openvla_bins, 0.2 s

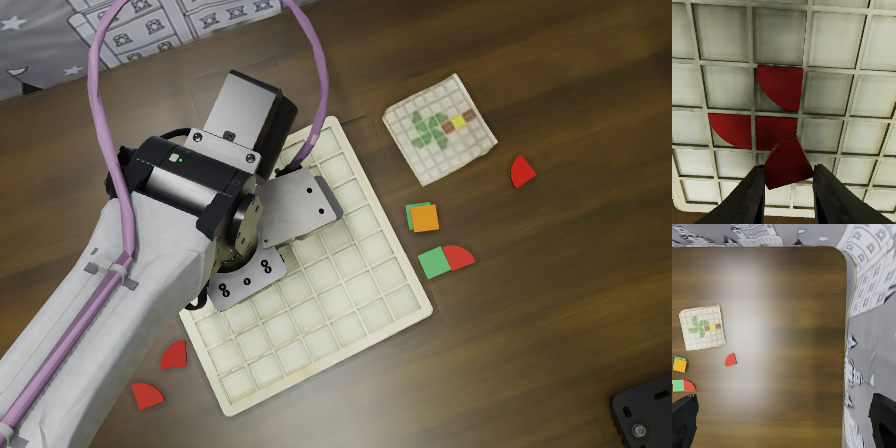R 292 -159 490, -17 -23 96, 94 -34 9, 90. L -92 26 718, -1 17 99, 50 86 -14, 24. Camera 757, 0 -17 -99

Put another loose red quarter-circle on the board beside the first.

128 128 128 128 128 128 255 139 119 131 128 131 145 53
